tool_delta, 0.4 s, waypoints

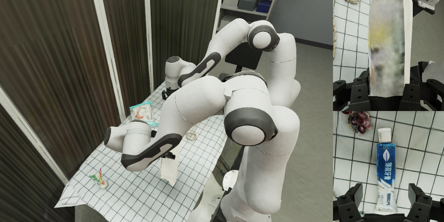R 39 877 945, 0 100 -1, 92 -1 -39, 62. L 13 806 509, 70 69 18, 68 -58 -46, 38. Camera 989, 0 70 71, 100 0 0

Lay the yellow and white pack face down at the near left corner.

R500499503501500500501 L408487556473455485501
